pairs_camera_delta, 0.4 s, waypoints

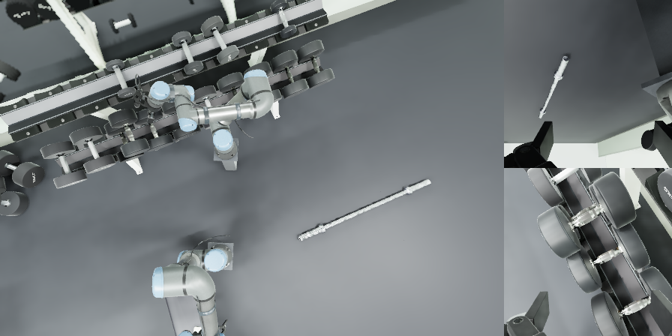R -547 -298 1440, -49 15 86, 5 -98 19, 88. L -172 813 1501, 50 -40 77, -71 -70 10, 88. Camera 2266, 0 -21 -98

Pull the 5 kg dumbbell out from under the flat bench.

L: position x=+161 y=-60 z=+59 rotation rx=+25.9 ry=+7.5 rz=-6.1
